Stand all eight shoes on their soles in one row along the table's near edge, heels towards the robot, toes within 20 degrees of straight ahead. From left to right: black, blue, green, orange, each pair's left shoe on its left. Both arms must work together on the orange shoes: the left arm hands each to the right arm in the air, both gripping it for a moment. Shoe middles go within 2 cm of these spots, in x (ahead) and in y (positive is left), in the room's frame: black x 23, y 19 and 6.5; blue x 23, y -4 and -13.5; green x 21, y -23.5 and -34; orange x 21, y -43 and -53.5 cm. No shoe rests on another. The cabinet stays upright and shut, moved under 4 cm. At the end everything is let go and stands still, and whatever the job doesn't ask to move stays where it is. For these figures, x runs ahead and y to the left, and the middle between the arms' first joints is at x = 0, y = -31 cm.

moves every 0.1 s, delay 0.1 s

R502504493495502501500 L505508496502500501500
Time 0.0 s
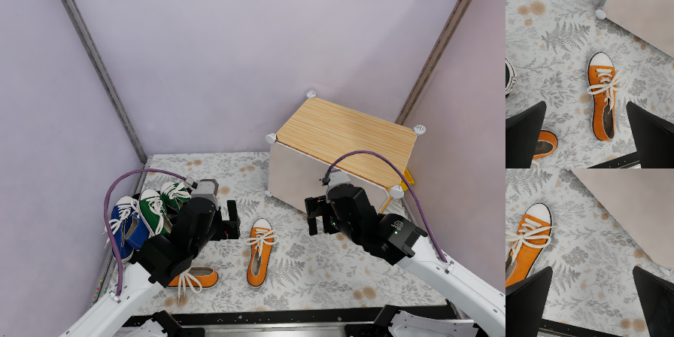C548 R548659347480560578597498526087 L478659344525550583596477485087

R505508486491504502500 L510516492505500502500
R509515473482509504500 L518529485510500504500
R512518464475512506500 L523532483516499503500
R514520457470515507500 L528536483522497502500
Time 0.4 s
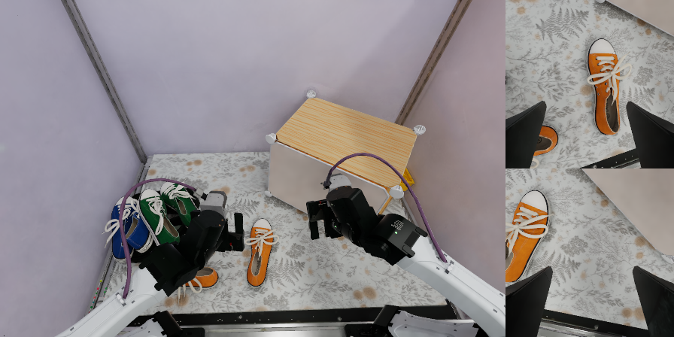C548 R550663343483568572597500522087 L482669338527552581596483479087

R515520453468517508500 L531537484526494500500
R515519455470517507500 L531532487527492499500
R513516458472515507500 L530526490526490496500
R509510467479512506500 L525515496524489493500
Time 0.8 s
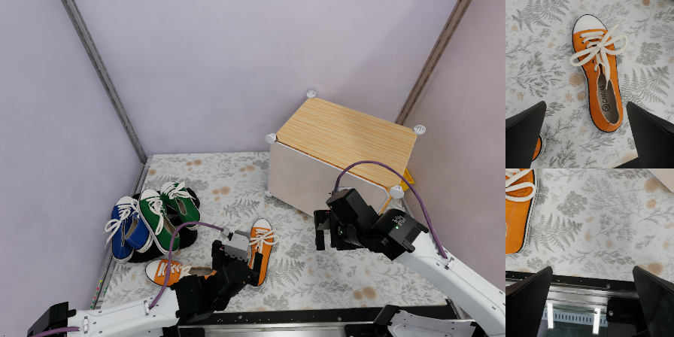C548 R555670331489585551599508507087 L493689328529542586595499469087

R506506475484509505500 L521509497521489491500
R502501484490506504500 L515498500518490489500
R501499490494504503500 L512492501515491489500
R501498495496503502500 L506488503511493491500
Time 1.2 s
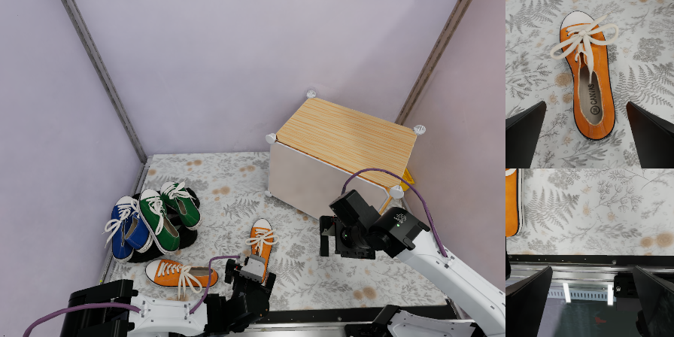C548 R557673325490592539599512498087 L500699324526528592596506471087

R501497497498502501500 L501487504508494493500
R501497498 L498487505505495495500
R501496499 L496491504504495497500
R500496500 L495494503503496499500
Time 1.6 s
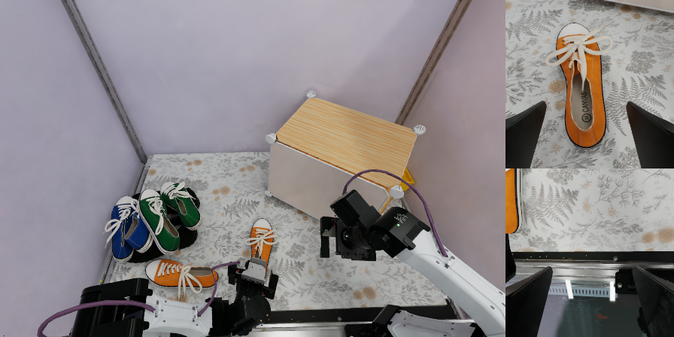C548 R557674324490592537599512497087 L502697325525522594597501474087

R500496501 L495495503503496499500
R499496501 L496496502502497500500
R499498501 L497498501
hold
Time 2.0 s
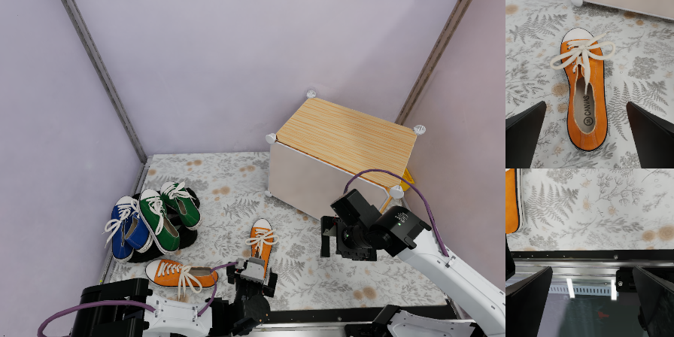C548 R557673323490593537599513496087 L501696326522519596597501477087

hold
hold
hold
L505508502500501499500
L508515504500501498500
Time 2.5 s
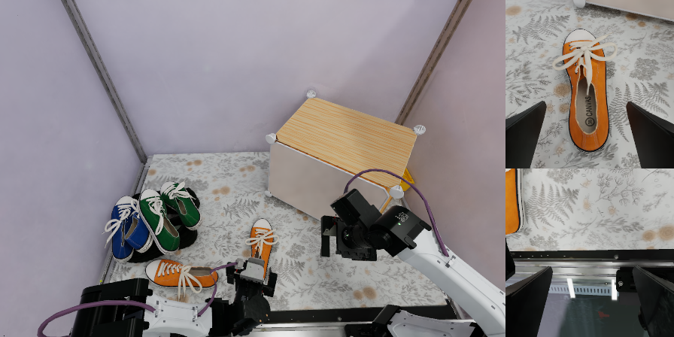C548 R557673324490593537599513495087 L501695326522519596598501478087

L510527509
L510534513500502498500
L510531515500502496500
L511524515500503494500
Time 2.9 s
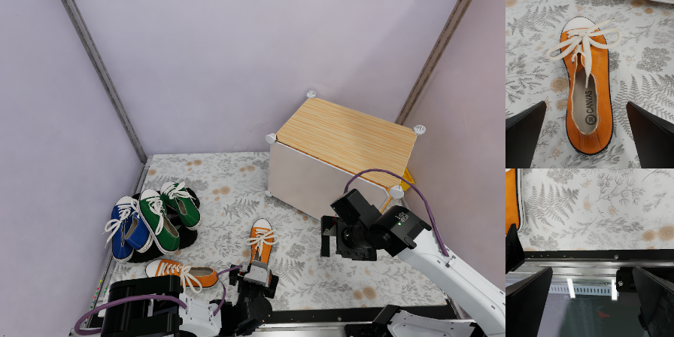C548 R557673324490593537599513495087 L501706327520520596597506478087

L514515513500503491500
L515512513500503490500
L513511511500503492500
L512511510500503493500
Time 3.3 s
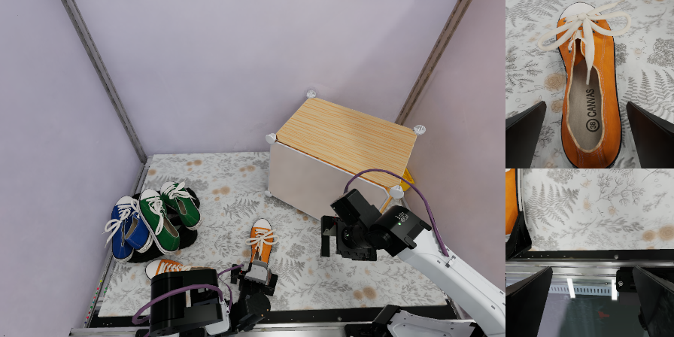C548 R557673324490593537599513495087 L501714331520520596598506479087

L511505506500503494500
L509501503500503495500
L508497502500502496491
L507497502499502496491
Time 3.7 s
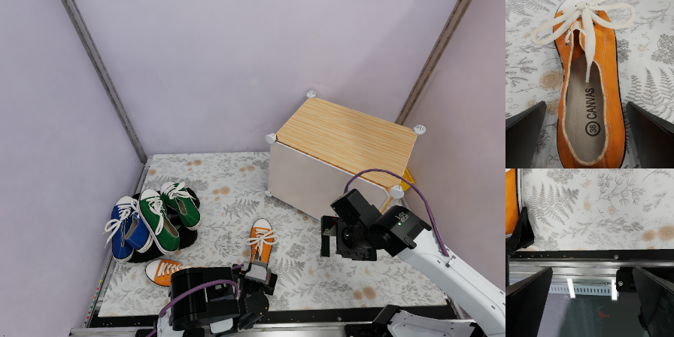C548 R557673324490593537599513495087 L502717332520519596598504479086

L507498502499502497494
L507499502499502497500
L506499502499502497500
L506499502499502497500
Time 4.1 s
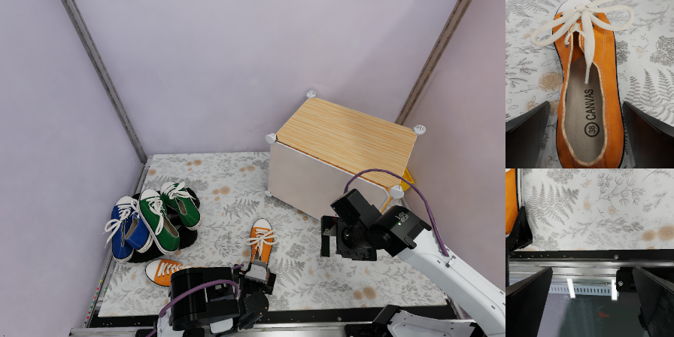C548 R557673324490593537599513495087 L502717333521519596598504478079

L506498502499502497490
L505498501499502498490
L505498501500501498492
L504498501
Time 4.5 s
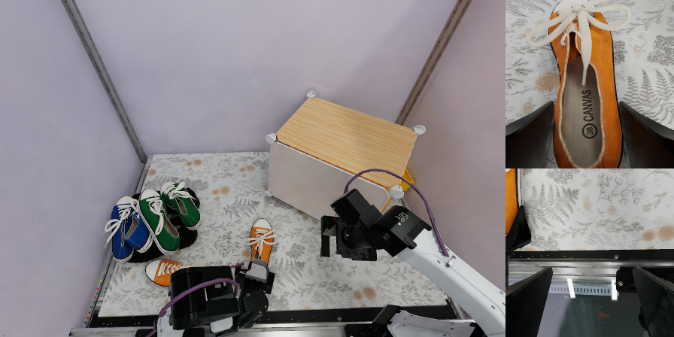C548 R557673324490593537599513495087 L503717333522520595597503477069

L503497501
L502498501
L502498501500500499460
L502498501500500499460
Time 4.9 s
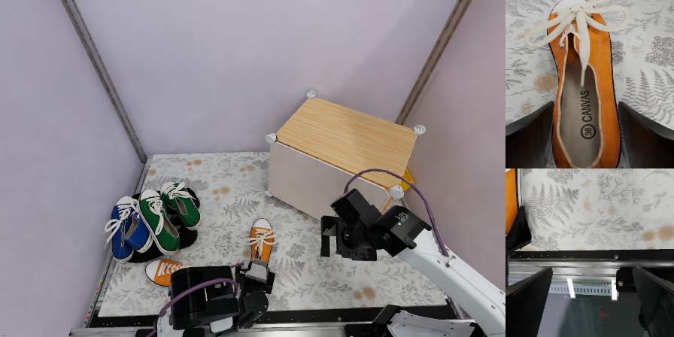C548 R557673324490593537599513495087 L503717333523519595597502476067

L501499501500500499460
L501499501500500499460
L501499500500500499460
hold
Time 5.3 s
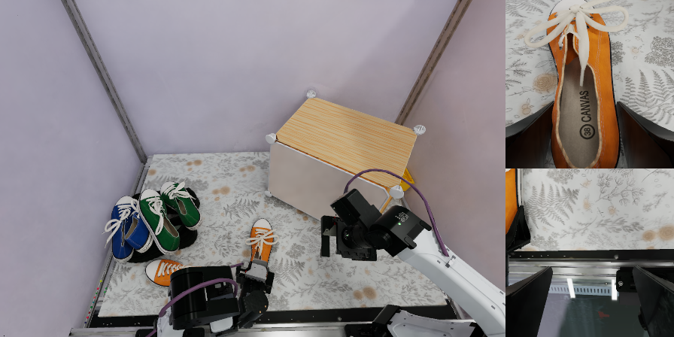C548 R557673324490593537599513495087 L503717333523519595597502476064

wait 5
R493498508500505503500 L501488495500501503490
R484496516499510505500 L502478491500502506490
R465493526499515509500 L503458491500507514490
R449491532499519512500 L504443493501510521490
R437491532499521513500 L505444501501514530490
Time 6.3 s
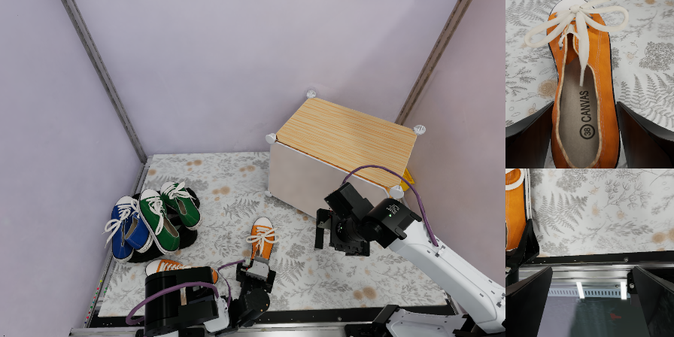C548 R551671329490593536598516487087 L504708332525521595596505474064

R429491530500521513500 L503455509501516539490
R436492524500519511500 L499477498500516544490
R445493520500518509500 L495490487499514544490
R462495513500515507500 L494495476499512536490
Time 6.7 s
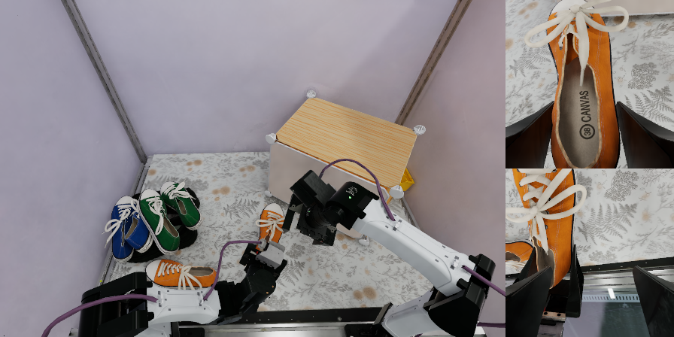C548 R530669337485592537592526472087 L508690334531526591589526462064

R474496509500512505500 L496491475500510527490
R488498504500508502500 L496491483501506517490
R495499501500505501500 L495492492502502510490
L495493498503500505490
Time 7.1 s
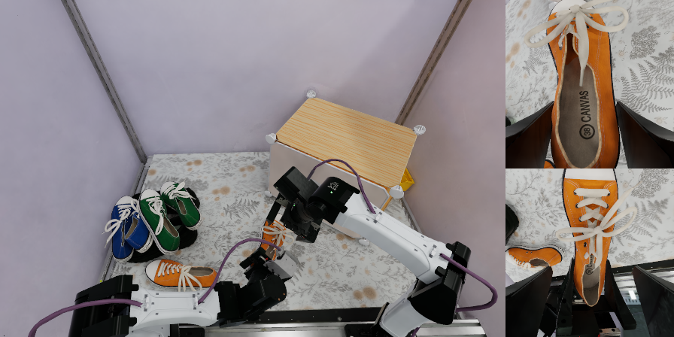C548 R521668340484591539587531463087 L508690328533538587575545452064

R501501498 L497491499503500502490
R501501498 L500489500504500500490
R501501497 L500488500504500500490
R501501497 L501489500503499499490
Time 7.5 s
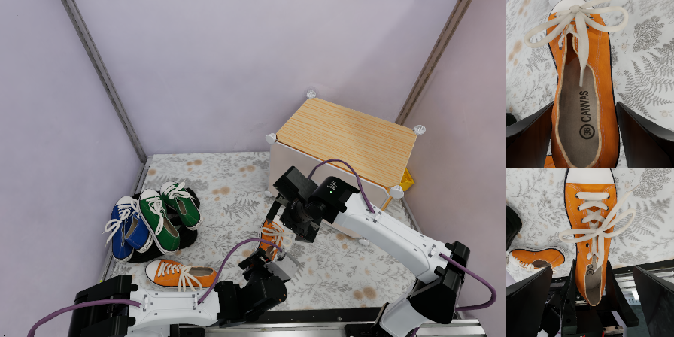C548 R521668341484591539587532462087 L507691327532539586573548451064

R501501498 L501490500503499499490
R502501498 L500493502502498499490
R503501499 L498495502502498499490
R503501499 L497497502
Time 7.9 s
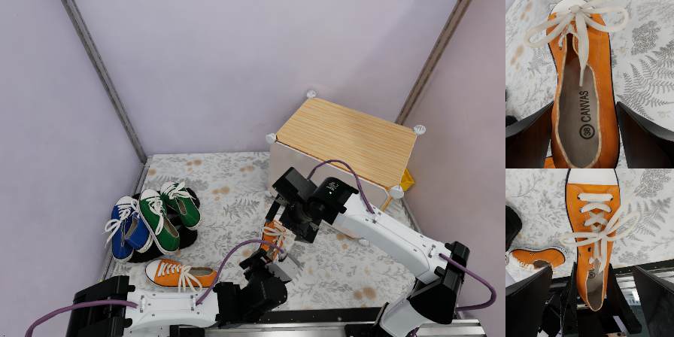C548 R520668340484591539587532461087 L508689327533538586572548451064

R502501498 L498498502
R502501499
R502501499
hold
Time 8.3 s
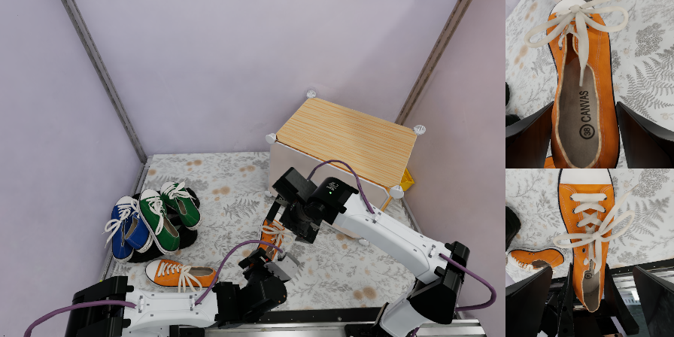C548 R521668340485591539587531461087 L507688327532536587573549453064

hold
hold
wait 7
L500502499
L500502499
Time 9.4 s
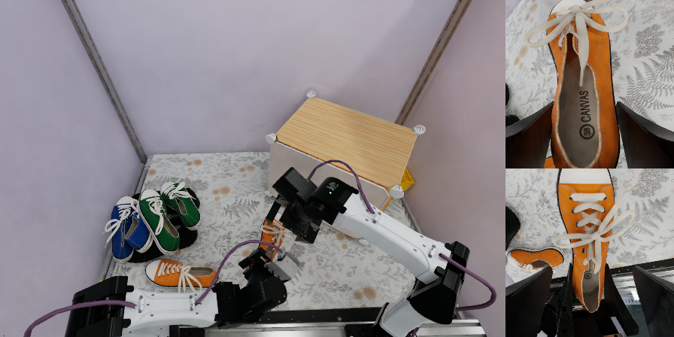C548 R521668340485591539587531461087 L507687327532536588574548453064

R494510501497498502500 L500502500
R488519502495497504500 L500502500
R482533503492495506500 L500502500
R476542504490494508500 L500502499
R474544504490494507500 L500502499
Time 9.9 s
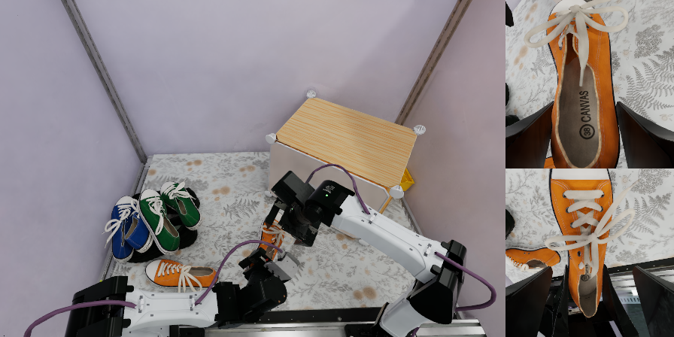C548 R520674339484592535587530461087 L507687327532536588574548453064

R473541502492494507500 L500502500
R473532501495495507500 L500502500
R475527501498496506500 L500502500
R478523502499497505500 L500502499
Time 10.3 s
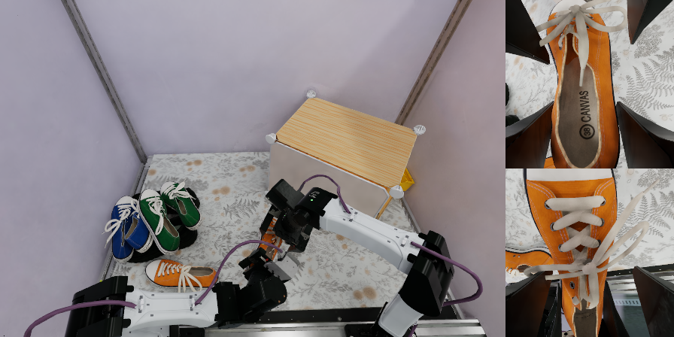C548 R516686339482595527587528460087 L507687327532536588574548453064

R480522501500498504500 L500502499
R484515500499498503500 L500502500
R487508500499498503500
R489504500499499503494
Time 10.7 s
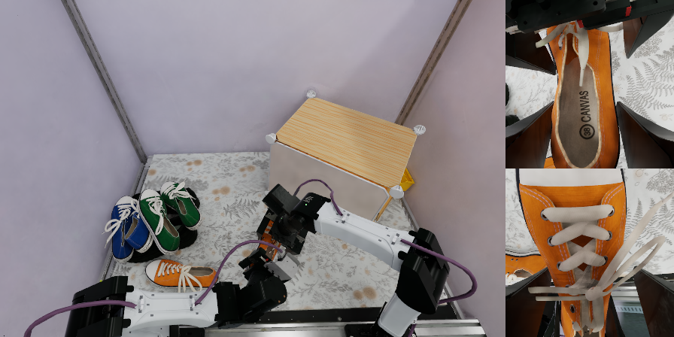C548 R514691340480594527587529461087 L507687327532536587574548453064

R489504500499499502494
R490504500
R491505499
R491505499
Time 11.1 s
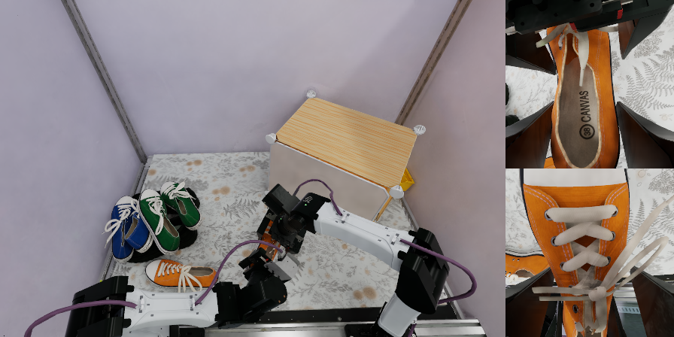C548 R513691340480594527587530461082 L507688327532536587574548453064

R491504499
R492503499499499502493
R493501500499499502493 L501497500
R495499500500499502495 L502496500
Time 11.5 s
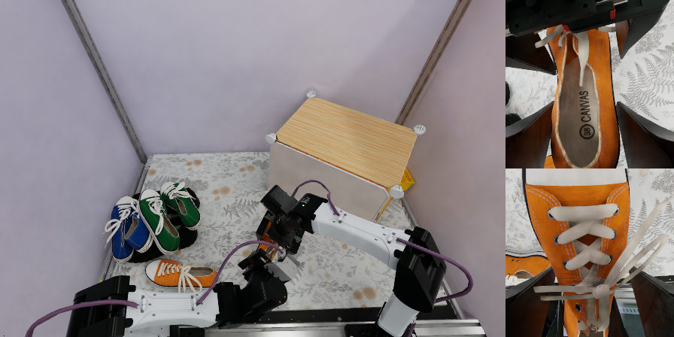C548 R512692340480594527587530461077 L507689327532537587572550452064

R497499499 L502495500
R498499499 L502495500
R499498499 L502496500
R499498500500499501460 L502496501
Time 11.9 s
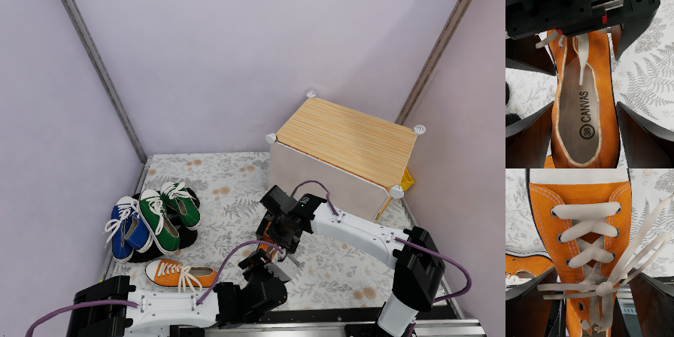C548 R512692340479594527587530461075 L507689327532538587572550452064

R499498500500499501460 L502496500
R501499499500499500460 L501496501
R500499499500499500460 L501496500
R500499499500499500460 L501496501
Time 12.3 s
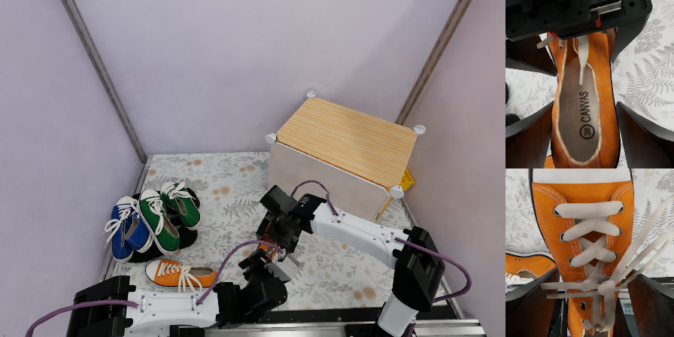C548 R511692340479594527587531461070 L507689327532537587573549452064

L501496500
L501496500
L501496500
L501496501
L501497501
L501497501
L501497500
L501497500
L501497500500500499523
L501498501500499499523
L501498501500499499522
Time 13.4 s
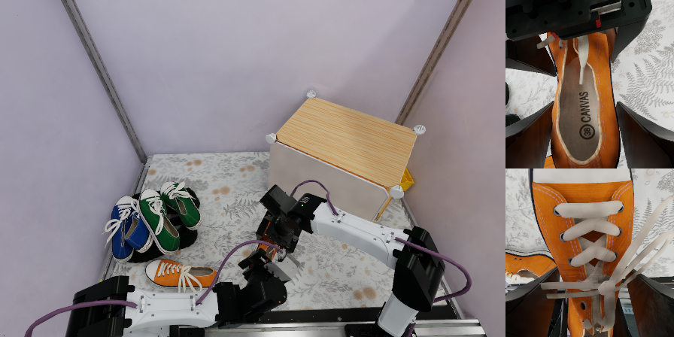C548 R511692340478594526587531461070 L508687327533535588574547453074

R502499501 L496510499499500506500
R504497503 L493523497497501513500
R504497503 L491525497497501514500
R504498503 L491524497497501513500
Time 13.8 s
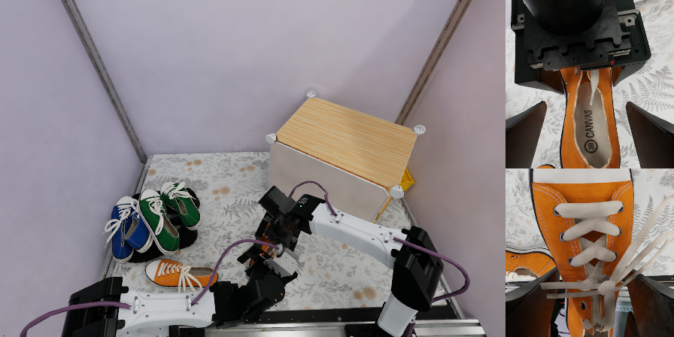C548 R510693339478594525587531462070 L510682328535530589579542455086

R507501511 L487516489497501511500
R509504519 L484507480497501509500
R520512527501499498490 L477498465497501508500
R530520534501497496490 L470488456497501505500
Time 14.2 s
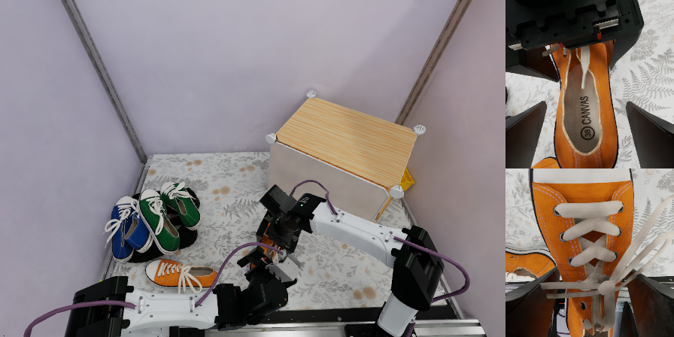C548 R512693341478594525588530463070 L508686325534535587574548452086

R543525511503490489490 L452490463492505511500
R552526484504483483490 L436498475486509519500
R562523465505477478490 L424514495481513528500
R568510463507475478490 L423527504476519535500
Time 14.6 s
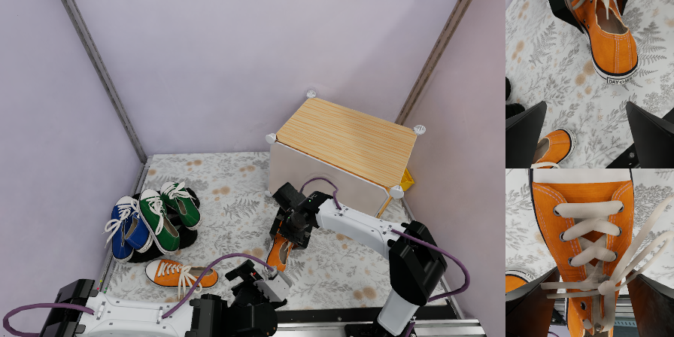C548 R526702343488597523593519468070 L499681313540542582567547443086

R573502476510475479490 L427538507473524539500
R580504485510477477490 L431544502471531542500
R580509492508479477490 L438545495468536540500
R579511499507482477490 L443541491466539537500
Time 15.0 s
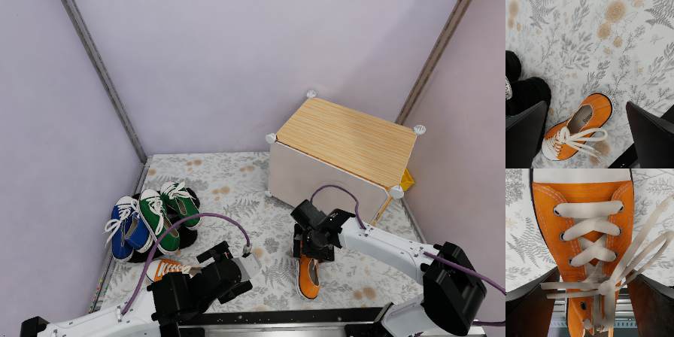C548 R546704333498596526600504492070 L476687321530569566549548428086

R567508503507484480490 L451533489467539531500
R556505506507485483490 L458528489468539526500
R542502507506488487490 L467522487472535520500
R533501508506491489490 L472517487476531516500
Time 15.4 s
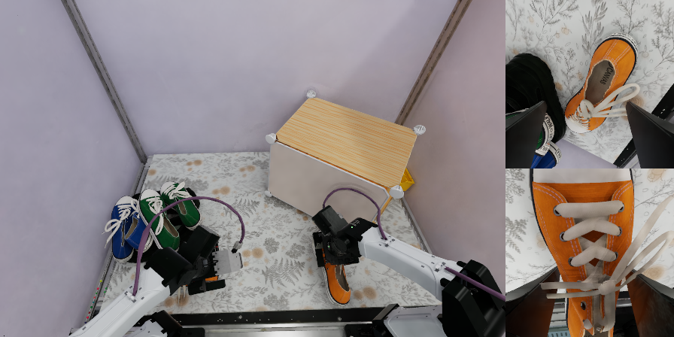C548 R565708331509595530599489507070 L457696323515592536518534407086

R522500507505494491490 L481511487481525510500
R515500506504496493490 L485508488485519507500
R511499506503499494490 L492505487488513504500
R510500505503500495490 L497503486491509501500
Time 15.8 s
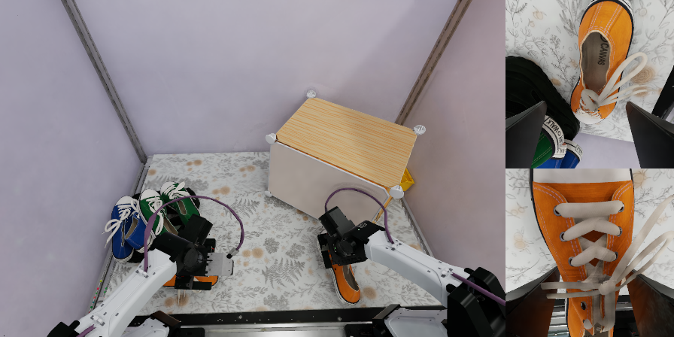C548 R569708332510594533598485514070 L450700323508598520496520402086

R510500505503501496490 L500501486492506499500
R510500505503502496490 L500500486493504499500
R509500504503502496490 L501500486493502498500
R506499502502501497490 L500501486493502498500
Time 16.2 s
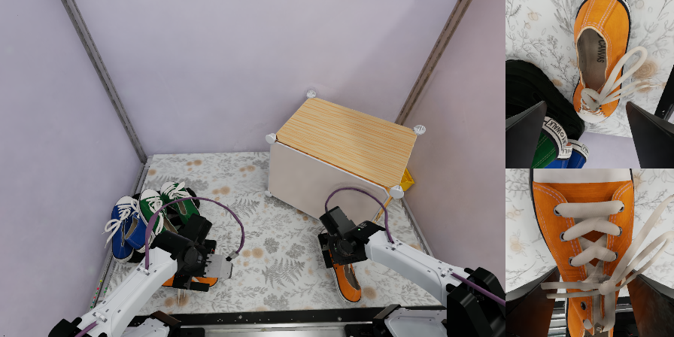C548 R571708333512593534598483514070 L450700323507598518490518402086

R503499501 L500501487493501499500
L500501490495501499500
L500500493497500500500
L500500496
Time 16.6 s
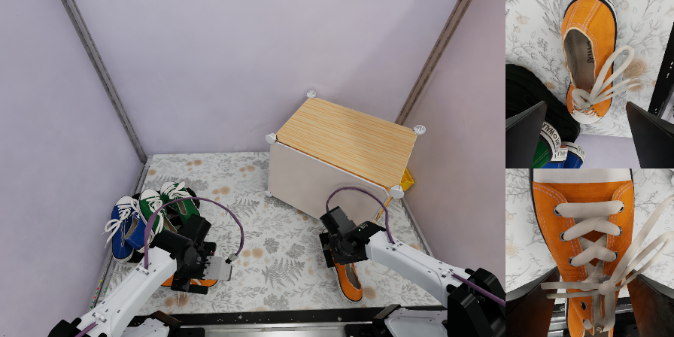C548 R572708334514592535597480513070 L450700320509599513489513401086

hold
hold
hold
hold
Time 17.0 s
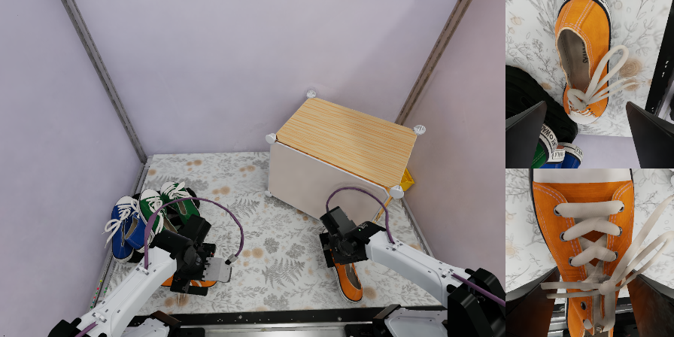C548 R572708334514592535597480513070 L450700319509599511489512401086

hold
hold
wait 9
R498508501501500500490 L500505504502499505500
R497517502 L500509506504499510500
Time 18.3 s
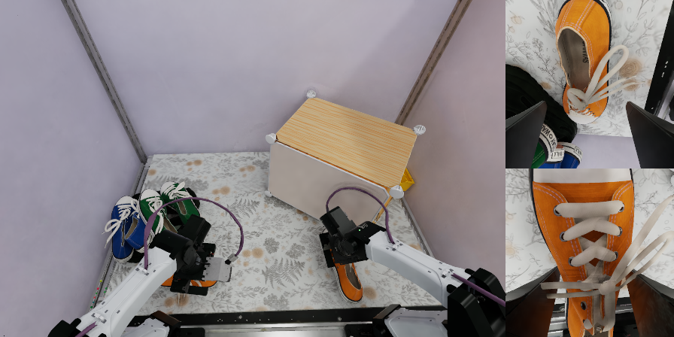C548 R572708334514592535597480513070 L450700319508599512490512401086

R497521502 L500517507505498517500
R498521503 L499525506505497523500
R498515504 L495531503504496525500
R498511504 L491533500504495525500
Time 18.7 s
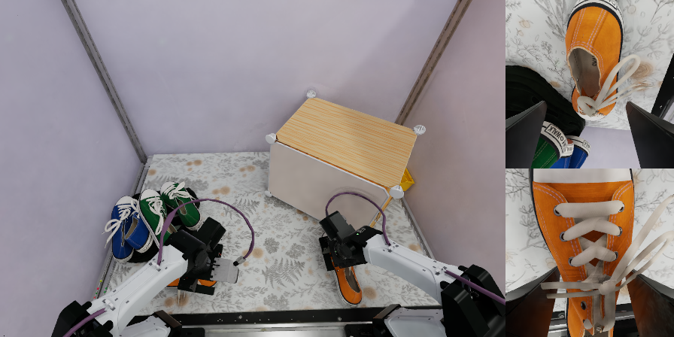C548 R573713333515593535597480513070 L453703322496599516486515402086

R498508504 L489530500504494521500
R499507503 L489527501504495518500
R499507502 L489528501503496512500
R499508501 L489530500502497508500
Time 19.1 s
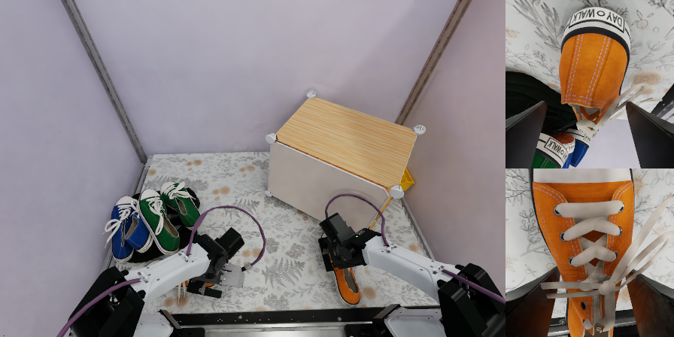C548 R572715333514592536597481513070 L453711323478596518486515402086

R499507501499501500514 L489528498500498506500
R499506501499501499514 L490526497499499505500
R499504501499501499513 L490518495498500505500
R499504501 L491513494497501504500
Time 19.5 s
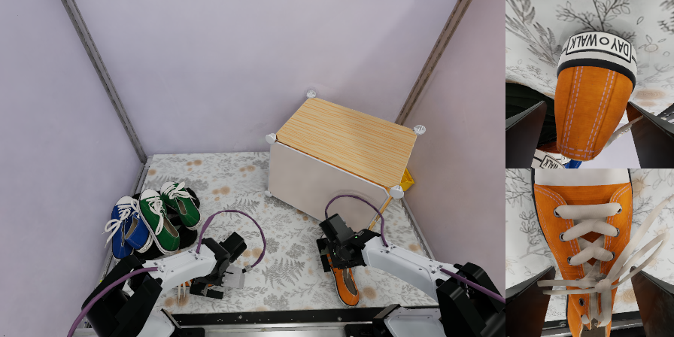C548 R572715333513592537597481512082 L452717324474595518487515402086

R500504500 L491508494498501504493
R500504500 L491507493498501504493
R500503501 L491507494498501504495
L491507494498501504500
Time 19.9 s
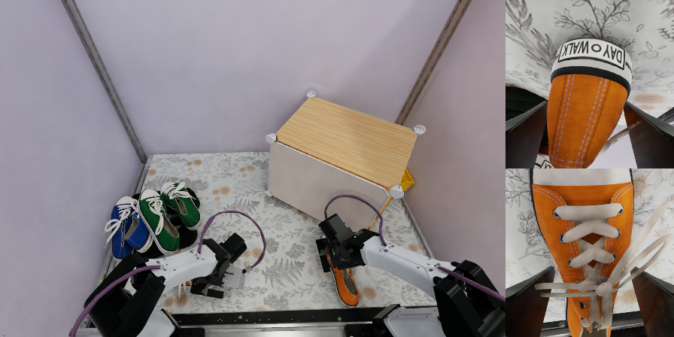C548 R572716333514592536597480513082 L452718324474595518487515402080

L490507494498501504500
R499499502 L491507494498501504500
R499499501 L491506494497501504491
R498499501 L492504495497501504491
